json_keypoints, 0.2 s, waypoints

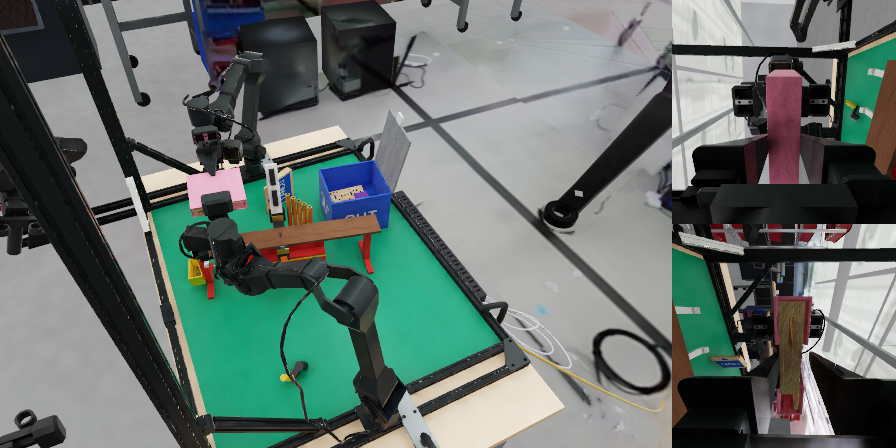R -185 35 297, 13 99 5, 2 -5 100, 33. L -173 131 296, -14 -99 -4, -1 5 -100, 28. Camera -272 -810 1052, 29 64 -71, 91 -41 0
{"right": {"points": [-201.1, -84.0, 291.3, -185.7, 36.1, 270.5, -184.6, 33.5, 323.1]}, "left": {"points": [-155.9, 249.3, 301.2, -173.1, 131.7, 271.8, -172.5, 129.5, 320.1]}}

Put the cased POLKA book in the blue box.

{"right": {"points": [-200.6, -84.2, 292.1, -185.6, 35.8, 269.5, -184.4, 33.6, 323.9]}, "left": {"points": [-154.0, 248.3, 301.1, -171.7, 130.0, 287.3, -171.5, 129.3, 307.3]}}
